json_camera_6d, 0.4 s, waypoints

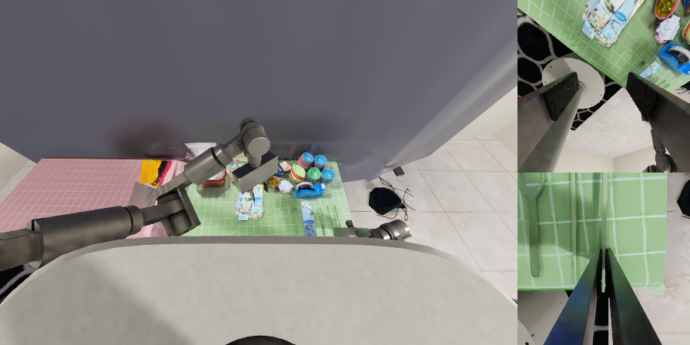R 446 313 944, 1 26 96, 100 2 -1, 3. L 4 86 725, 9 67 74, 80 -49 34, 60. Base. Camera 973, 1 -57 -82
{"right": {"position": [0.446, 0.313, 0.944], "rotation": [0.025, -0.965, 0.262, 1.000, 0.023, -0.013], "gripper": 0.003}, "left": {"position": [0.004, 0.086, 0.725], "rotation": [-0.591, -0.560, 0.580, 0.801, -0.489, 0.345], "gripper": 0.060}, "base": [0.000, 0.000, 0.000]}

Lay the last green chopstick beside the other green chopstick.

{"right": {"position": [0.446, 0.314, 0.949], "rotation": [0.024, -0.965, 0.262, 1.000, 0.021, -0.013], "gripper": 0.000}, "left": {"position": [0.004, 0.086, 0.725], "rotation": [-0.590, -0.560, 0.582, 0.802, -0.488, 0.344], "gripper": 0.060}, "base": [0.000, 0.000, 0.000]}
